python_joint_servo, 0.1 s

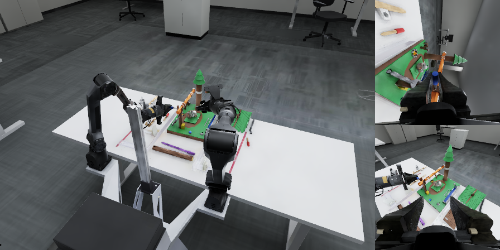R joints 9 67 -43 67 31 -81, 311 -138 280, 64 56 -53, 66 -75 1, 60. L joints -32 100 -30 -16 -54 -94, 387 111 154, 92 -30 -24, 26 0 97, 12. Camera -614 -423 926, 72 31 -62, 38 -92 -1
right.servo_j([0.163, 1.177, -0.746, 1.178, 0.544, -1.406])
right.gripper.move(0.060)
left.servo_j([-0.554, 1.747, -0.526, -0.276, -0.951, -1.633])
left.gripper.move(0.012)

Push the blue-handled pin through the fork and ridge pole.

left.servo_j([-0.554, 1.747, -0.527, -0.276, -0.949, -1.633])
left.gripper.move(0.000)
